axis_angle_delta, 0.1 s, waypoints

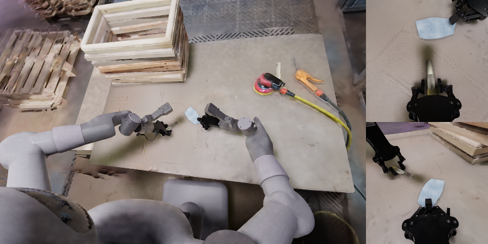R 485 -83 18, 30 86 -40, 94 -33 0, 0. L 431 87 20, 26 -32 -91, -77 -64 1, 34. Camera 149 -200 861, 35 22 -91, 8 -98 -20

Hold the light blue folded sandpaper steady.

right position: -0.2 0.0 -0.2; rotation: -0.03 0.96 -0.28 0.8
left position: 0.0 0.0 0.0; rotation: 0.76 -0.55 -0.33 0.1; gripper: 3.5
